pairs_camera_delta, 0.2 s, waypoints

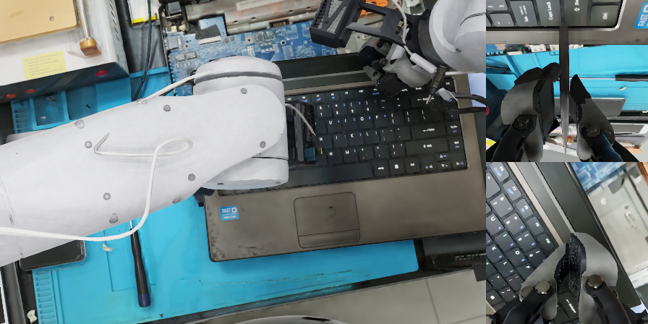R 156 -112 864, -36 9 93, 41 -88 24, 0. L -58 -2 825, -22 11 97, 6 99 -10, 6. Camera 896, 0 -15 -99

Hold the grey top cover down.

R: position x=+0 y=+0 z=+2 | L: position x=-1 y=+0 z=-1 rotation rx=-0.1 ry=-1.9 rz=+0.7 grip=-6
